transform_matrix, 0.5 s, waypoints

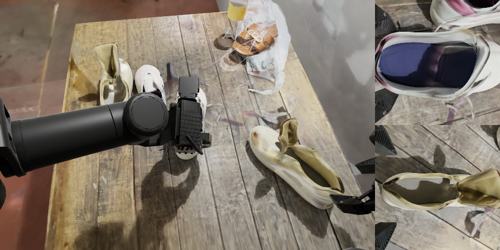R 254 -305 135, 29 19 -94, 54 -84 0, 101. L 441 33 53, 25 -6 -97, -20 -98 0, 80. Camera 159 77 714, 46 -7 -89, -15 -99 0
right matrix: 0.790 0.540 0.291 0.254 0.506 -0.842 0.189 -0.305 0.346 -0.002 -0.938 0.135; gripper: 0.101
left matrix: 0.948 -0.202 0.247 0.441 -0.195 -0.979 -0.055 0.033 0.253 0.004 -0.967 0.053; gripper: 0.080

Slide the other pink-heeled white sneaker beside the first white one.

right matrix: 0.790 0.540 0.292 0.254 0.506 -0.842 0.189 -0.305 0.348 -0.001 -0.938 0.135
left matrix: 0.961 -0.107 0.255 0.497 -0.103 -0.994 -0.031 0.023 0.256 0.003 -0.967 0.054; gripper: 0.063
